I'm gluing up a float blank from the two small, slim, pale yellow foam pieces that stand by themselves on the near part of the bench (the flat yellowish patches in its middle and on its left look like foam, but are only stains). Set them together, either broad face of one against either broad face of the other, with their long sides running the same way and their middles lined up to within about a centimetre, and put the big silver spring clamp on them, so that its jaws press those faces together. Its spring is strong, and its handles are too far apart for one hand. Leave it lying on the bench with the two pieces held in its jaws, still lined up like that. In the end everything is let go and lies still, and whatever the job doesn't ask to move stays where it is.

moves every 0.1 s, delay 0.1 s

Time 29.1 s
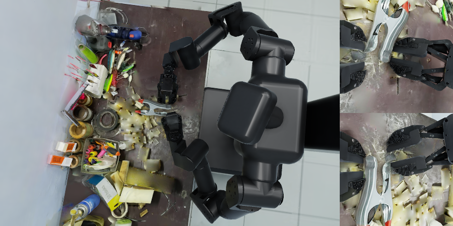C584 R493788295495581442400500509017e568730374 L498788277488581557598500520025e548746181

R512493478495495499500 L508488518505504501500
R512494478495495499500 L509488518505504501500
R512494478495495499500 L509487518505505500500
R512494478495495499500 L509487518505505500500
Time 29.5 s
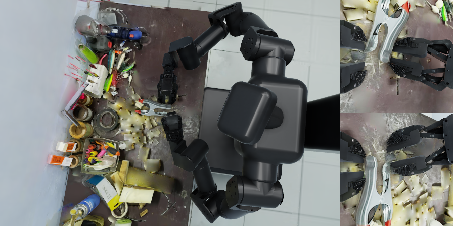C584 R493788295495581442400500509017e568730374 L497788277488581557598500520025e548746181

R512494478495495499500 L508488518505504501500
R512494478495495499500 L509488518505504501500
R512494478495495499500 L509488518505505500500
R512494478495495499500 L509487518505505500500
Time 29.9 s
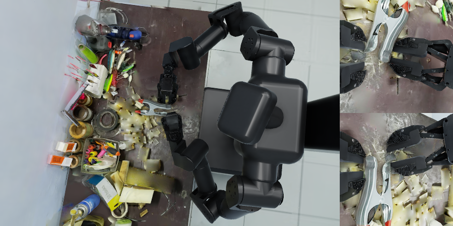C584 R493788295495581442400500509017e568730374 L497788277488581557598500520025e548746181

R512494478495496499500 L509487518505505500500
R512494478495496499500 L509488518505504501500
R513494478495495499500 L509488518505504501500
R513493479495495499500 L509488518505505500500
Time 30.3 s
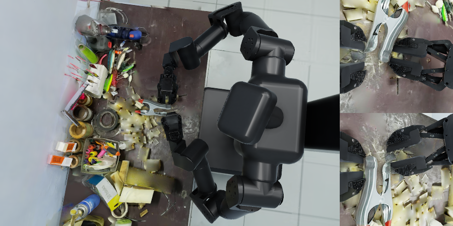C584 R493788295494581442400500509017e568730374 L497788277488581557598501520025e548746181

R513493479495495499500 L509487518505505500500
R513493479495495499500 L509487518505505500500
R513493479495495499500 L509488518505505500500
R513493479495495499500 L509488518505505500500
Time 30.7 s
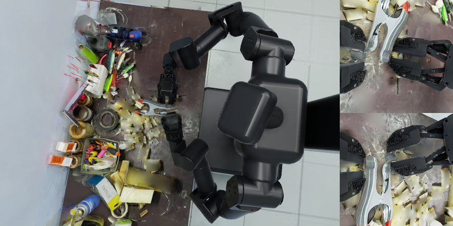C584 R493788295494581442400500509017e568730374 L497788277488581557598500520025e548746181

R512493478495495499500 L509488516505505500500
R511493478495495499500 L508488513505506500500
R511493479495496499500 L507489511505508501500
R510494479496496499500 L507490510504508501500
R509494480496496499500 L506490508504508500500
R508493481496496500500 L507490508504509499500
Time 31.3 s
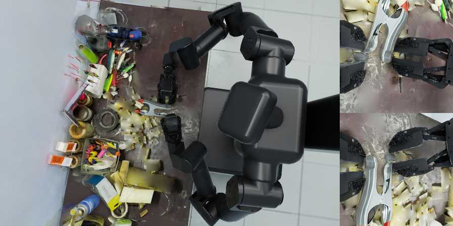C584 R493788294495581442400500509017e567730374 L497788276490581558599501515025e547744178

R507493483496496500500 L506491507504509500500
R506494484496497500500 L506492506504509500500
R505495487497497501500 L505494505503508499500
R504496491498498501500 L505495505502506499500
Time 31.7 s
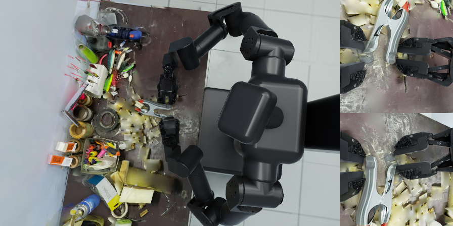C584 R493788294495581442400500509017e567730374 L495788272494581558600501509025e546742174

R503497494 L506496505502505499500
R502498497499499500500 L504497502502504499500
R502499501 L502498498501503500500
R501499505 L500500494
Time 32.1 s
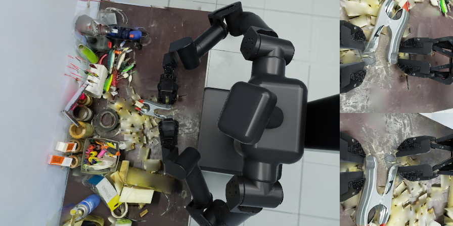C584 R493788294495581441400500508017e568729375 L495788271497581559600500505025e545740172

R501496513 L500497488
R502494518 L499493483
R502485516501501500519 L499484485500500500517
R502477511501500500519 L499477489500500500517
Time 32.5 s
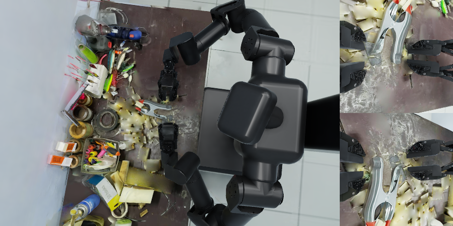C584 R494785299495581441400500508019e569727377 L495785266498581559600500504026e545738168

R500471508500500501538 L499471492500500500533
R499468508500500501529 L498468493500500500526
R499467508500500501540 L498467494500500500538
R499467507500500501531 L498467494500501501528
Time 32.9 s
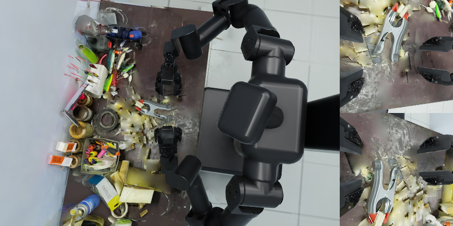C584 R495774303496581441400501508057e570723381 L495774263498581558600499504059e542735166

R499480504500500501521 L498479497500501501518
R498493501500500501509 L498492499500500501508e499501502
Le503503502
L503500501
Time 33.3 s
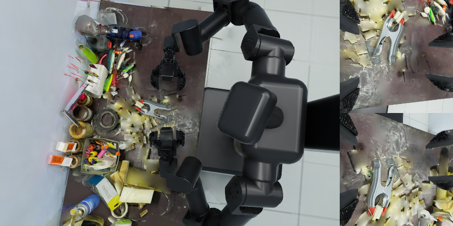C584 R494768304495581441400500508083e569720382 L494768261497581558600501504083e539734166

L502500501
hold
hold
hold
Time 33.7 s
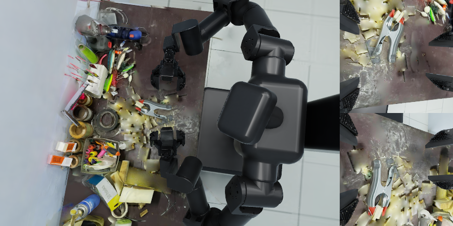C584 R494768304495581441400500508083e569720382 L494768261497581558600500504083e539734166

hold
hold
hold
hold
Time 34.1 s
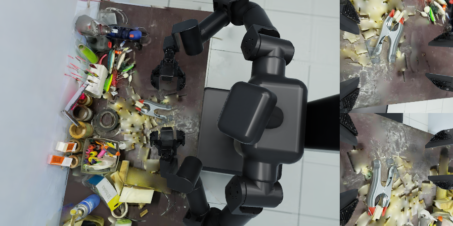C584 R494768304495581441400500508083e569720382 L494768261498581558600500504083e539734166

hold
hold
hold
hold
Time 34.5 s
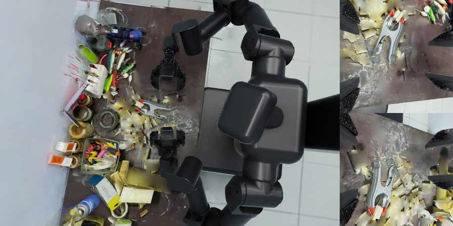C584 R494768304495581441400500508083e569720382 L494768261498581558600500504083e539734166

hold
hold
hold
hold
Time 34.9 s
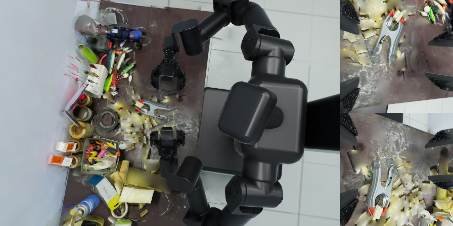C584 R494768304495581441400500508083e569720382 L494768261498581558600500504083e539734166

done
